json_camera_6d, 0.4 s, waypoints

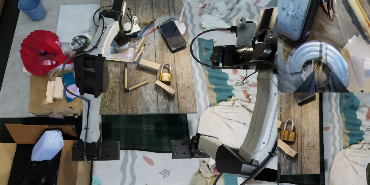R 291 -113 577, 2 -17 98, 100 -1 -2, 98. L -82 -266 892, 6 2 100, 50 86 -5, 18. Camera 824, -1 -33 -95
{"right": {"position": [0.291, -0.113, 0.577], "rotation": [-0.009, -0.985, -0.174, 1.000, -0.006, -0.020], "gripper": 0.098}, "left": {"position": [-0.082, -0.266, 0.892], "rotation": [0.863, -0.504, -0.041, 0.502, 0.864, -0.052], "gripper": 0.018}}

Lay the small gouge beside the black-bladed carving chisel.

{"right": {"position": [0.291, -0.113, 0.576], "rotation": [-0.010, -0.985, -0.174, 1.000, -0.006, -0.020], "gripper": 0.098}, "left": {"position": [-0.018, -0.235, 0.885], "rotation": [0.566, -0.824, -0.011, 0.816, 0.562, -0.136], "gripper": 0.019}}
